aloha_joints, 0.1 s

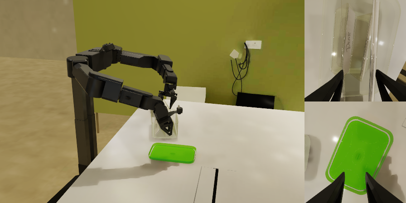R joints -89 45 107 -66 -94 12 51, 585 -309 127, 30 21 -93, 53 -85 -2, 35. L joints 78 -20 -87 82 92 1 -73, 471 -9 142, -6 -32 -95, -85 -48 22, 56. Camera 992 -1666 807, -32 88 -34, 94 34 0
[1.363, -0.352, -1.515, 1.439, 1.597, 0.020, -1.278, 0.56, -1.545, 0.792, 1.875, -1.155, -1.647, 0.202, 0.898, 0.35]

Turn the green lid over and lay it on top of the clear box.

[1.378, -0.320, -1.529, 1.454, 1.587, -0.039, -1.280, 0.15, -1.497, 0.811, 1.836, -1.118, -1.651, 0.068, 0.861, 0.35]
